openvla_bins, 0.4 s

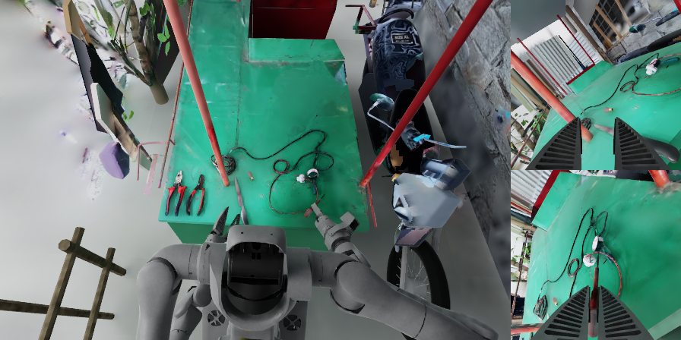R 245 153 1262, -20 -43 88, 60 66 45, 12. L -96 178 1257, 29 -77 56, 74 56 38, 50. Camera 1291, 1 -48 -88

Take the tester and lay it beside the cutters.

82 123 127 154 111 129 0 152 128 120 148 112 148 110
